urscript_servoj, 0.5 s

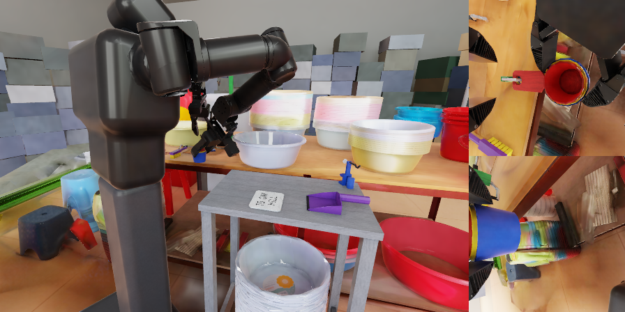R joints -104 -22 122 -111 100 -13 -8, 332 126 77, -8 70 -71, -99 -11 0, 67. L joints -108 51 -111 -135 -15 35 -88, 394 177 155, 22 21 -95, -65 76 2, 43. Camera -275 -706 360, 68 68 -28, 71 -71 0
servoj([-1.8137, -0.3909, 2.1343, -1.9330, 1.7485, -0.2284, -0.1399]) # right
rq_move(75) # right
servoj([-1.8921, 0.8916, -1.9388, -2.3530, -0.2561, 0.6033, -1.5275]) # left
rq_move(139) # left

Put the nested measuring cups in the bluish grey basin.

servoj([-1.8487, -0.4357, 2.1311, -1.9559, 1.7041, -0.2569, -0.1428]) # right
rq_move(187) # right
servoj([-1.9099, 0.8894, -1.9530, -2.3576, -0.2497, 0.6060, -1.5214]) # left
rq_move(135) # left
